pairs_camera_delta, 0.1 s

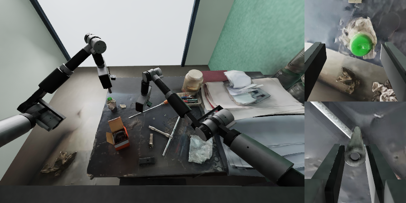R -64 50 840, -11 58 80, -31 75 -59, 14. L -258 -77 745, -1 62 78, 36 73 -58, 39. Base. Head 0 52. Camera 743, 0 -62 -79

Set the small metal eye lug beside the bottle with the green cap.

R: position x=+0 y=+0 z=+0 grip=-14 | L: position x=+0 y=+0 z=+0 rotation rx=-0.1 ry=+0.0 rz=+0.1 grip=-2 | base forward=+0 left=+10 turn_left=+0.0 | head pan=+0.0 tilt=-0.1
